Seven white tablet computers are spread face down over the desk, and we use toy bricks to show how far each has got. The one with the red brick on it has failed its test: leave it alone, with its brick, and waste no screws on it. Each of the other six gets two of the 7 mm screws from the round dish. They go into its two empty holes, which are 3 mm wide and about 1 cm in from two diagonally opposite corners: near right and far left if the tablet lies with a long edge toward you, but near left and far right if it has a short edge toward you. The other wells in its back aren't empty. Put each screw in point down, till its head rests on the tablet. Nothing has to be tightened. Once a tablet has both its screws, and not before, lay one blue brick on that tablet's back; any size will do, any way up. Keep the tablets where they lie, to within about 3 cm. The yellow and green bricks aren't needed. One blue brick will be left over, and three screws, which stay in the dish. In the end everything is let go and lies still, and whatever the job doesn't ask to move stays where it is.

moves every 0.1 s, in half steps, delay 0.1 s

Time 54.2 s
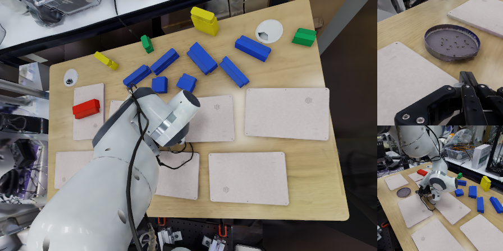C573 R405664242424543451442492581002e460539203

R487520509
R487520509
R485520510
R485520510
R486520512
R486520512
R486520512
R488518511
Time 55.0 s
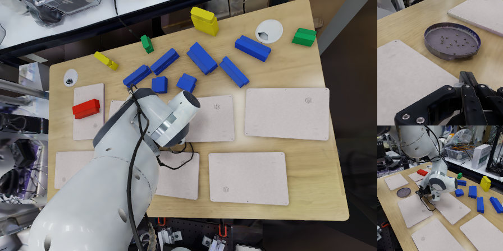C573 R404666242424543452443490581002e460540203

R491514509
R495508511
R499504508
R502500506
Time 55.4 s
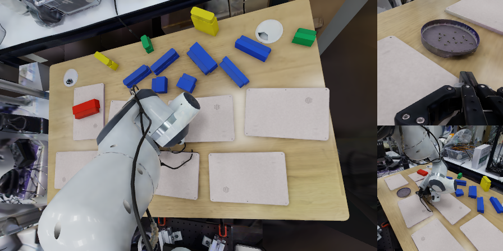C573 R403668242423543452443489582002e460541204

R501500504
R501500504
R501500504
R501500504
R501502504
hold
R500502497
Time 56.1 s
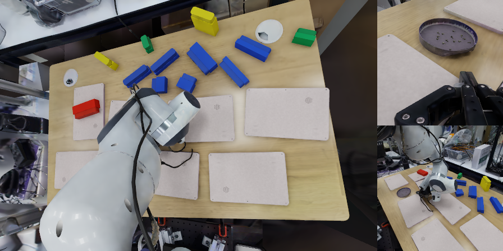C573 R403668243423543452443489582002e460542205

R500504497
R502504496
R500504497
R500506497
R502506496
R502506496
R503506498
R503506498
R503506498
R503506498
R503506498
R503506498
R503506498
R503506498
R503506498
R503506498
R503506498
R503506498
R503506498
R503506498
R503506498
R500500497
R499494498
R499490498
R499486498
R502480503
R506474505
R515466514
R523460523
R522460521
R524458517
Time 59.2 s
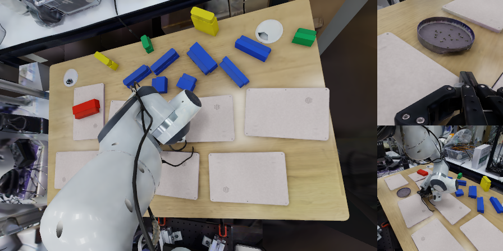C573 R404667246423543454444488582002e460542205

R524460513
R524460510
R521464505494498499498
R521466502494498499498
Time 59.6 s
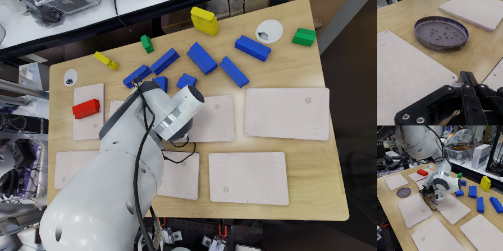C573 R407665249422543455445487582002e461542205

R521468502494496499498
R522468504494496499498
R521468502494496499498
R520470501494496499498
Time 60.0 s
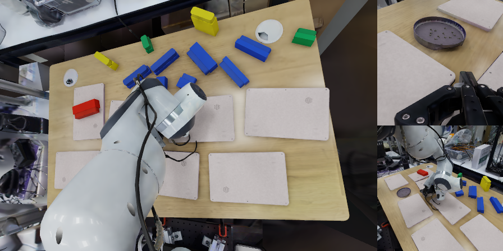C573 R408664251422543455445487583002e461542205

R519472499494496499498
R517474496493496497498
R514476495493496497498
R513478494494496499498
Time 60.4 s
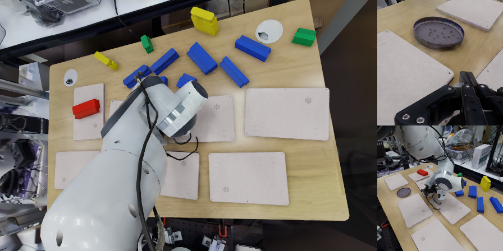C573 R409663252422543455445488583002e461542205

R511478492494496499498
R511478492494496499498
R511478492494494499498
R509480496
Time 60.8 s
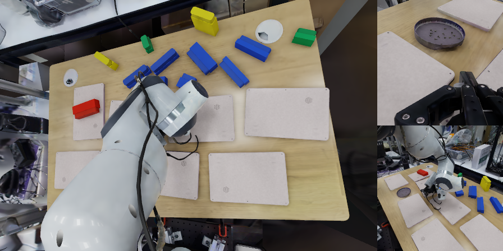C573 R410662251423543453444489582002e462542204

R506484498
R502488499
R498492497
R495494496
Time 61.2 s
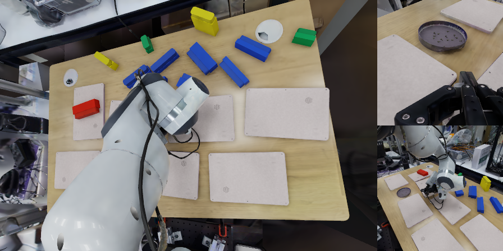C573 R411661251423542452443490582002e462542204

R498496497
R499498498
R500498497
hold
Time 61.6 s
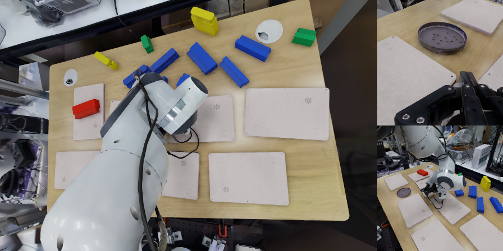C573 R410660251423542452443490582002e462542204

hold
hold
hold
hold
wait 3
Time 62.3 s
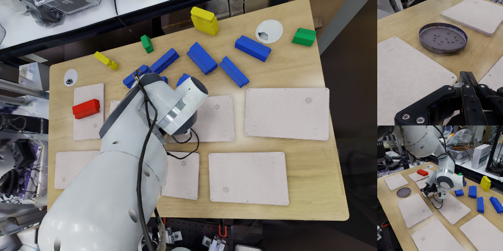C573 R410660250423542451443490582002e462541204

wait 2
R491504494
R484504484
R474508477
R468508471
R466510473
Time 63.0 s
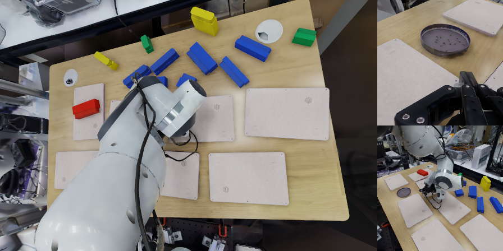C573 R408661247424542451442491581002e462540203

R466512475
R470512482
R475514488504504502498
R479514495507504503498
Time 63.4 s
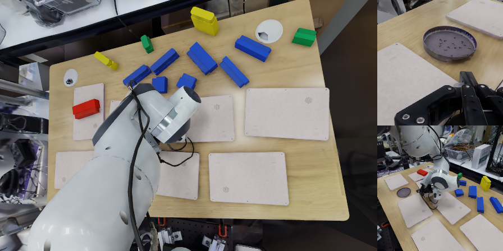C573 R405663243425542450442492581002e461539203

R484516502505504504498
R488514504505504504498
R487514506505504504498
R489514508505502504498
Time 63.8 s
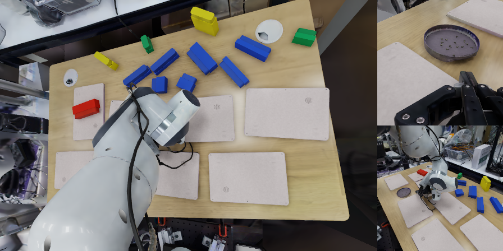C573 R404665242424543451442492581002e460539203

R489514508505502504498
R487514509
R487514509
R487514509
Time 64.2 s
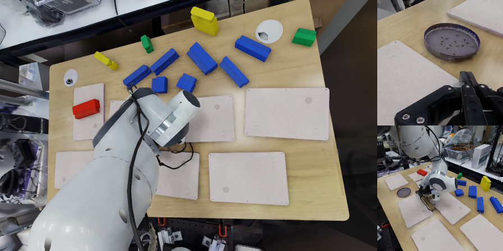C573 R404665242425544451442492581002e460539203

R489514508
R489516508
R489516508
R490516510
R490516510
R488516511
R488518511
R488518511
R491516509
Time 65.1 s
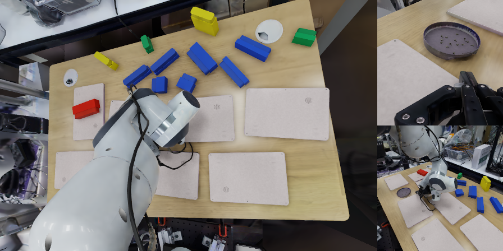C573 R404666242424544451443491581002e460540203

R491514509
R492512510
R494512509
R497510507
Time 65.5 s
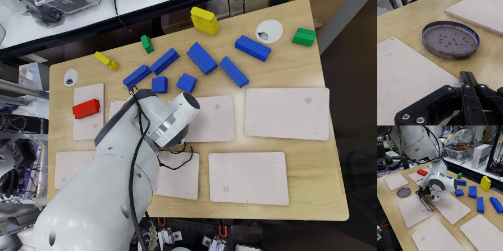C573 R403667242423543452443490582002e460540204

R500506507
R501504504
hold
hold
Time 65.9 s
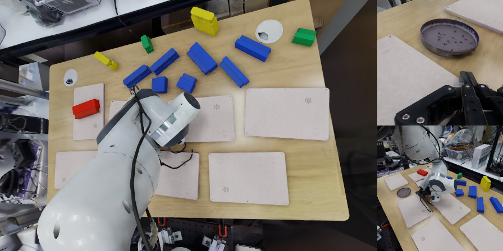C573 R403668242423543452443490582002e460541204

R501502504
R501502504
R501504504
R501504504
R501504504
R500506503
R502506503
R502506503
R502506503
R502506503
R502506503
R502506503
R502506503
R502506503
R502506503
R502506503
R502506503
R502506503
R502506503
R502506503
R502506503
R502506503
R502506503
R501500502
R499494498
R499490498
R499486498
R502480503
R506474505
R514466517
R522462521
R519464509
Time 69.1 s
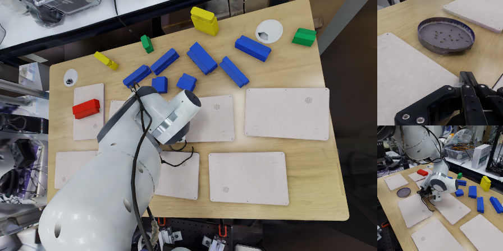C573 R404667247423544454444487582002e460542205

R520462501
R519464496493498500498
R521464495492498499498
R517468490492498499498
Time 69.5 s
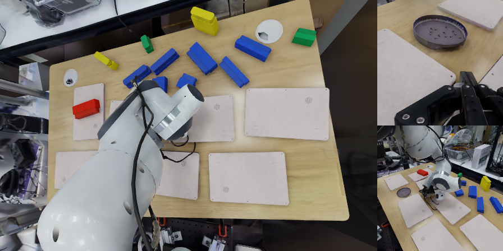C573 R406665250422544455445486582002e460542205

R517470490492498499498
R518472487492496499498
R519472489492496499498
R518474487492496499498
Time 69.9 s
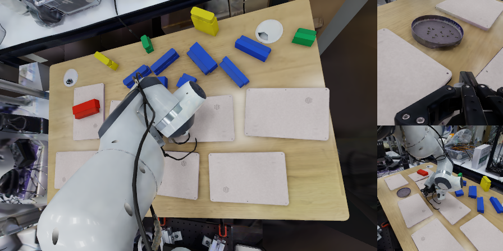C573 R408664252422544456445486582002e461542205

R518476485492496499498
R517478483490496497498
R515480480490496497498
R512482479489496498498
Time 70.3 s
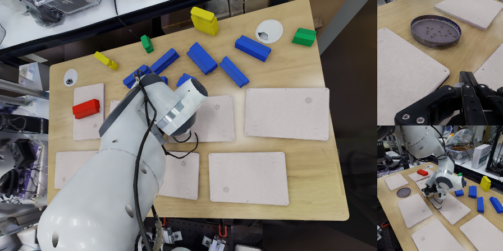C573 R409663253422544456445486583002e461542205

R511482478490494500498
R510482476492494499498
R510484476492496499498
R510484476492496499498
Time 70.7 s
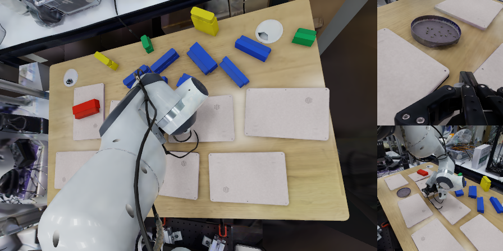C573 R409663253422544455445487582002e461542205

R508484480492496499498
R502486486
R500488493
R496492498
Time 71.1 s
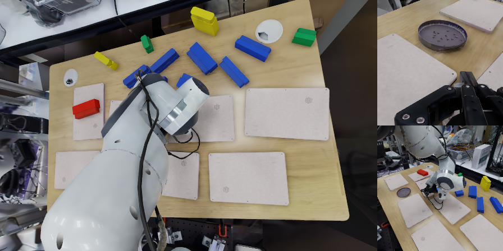C573 R411661251423542452443490582002e462542204

R497494500
R499494498
hold
hold
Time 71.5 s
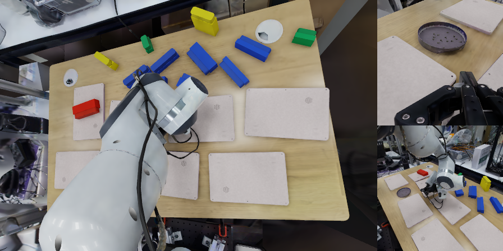C573 R410660251423543452443490582002e462541204

hold
R500502497
R501502494
R500502497
hold
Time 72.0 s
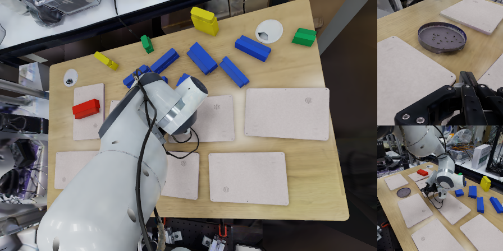C573 R410660251423542452443490582002e462541204

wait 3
R493502493
R484504484
R474506474
R466508470
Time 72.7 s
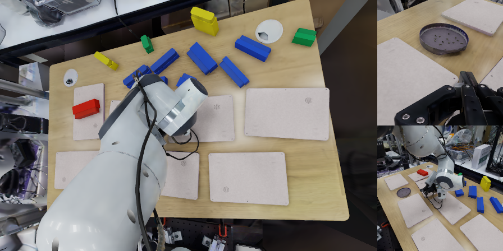C573 R410660248424542451443491581002e462541204

R463514472
R462516478506504501498
R468518486507504500498
R473520492507504500498
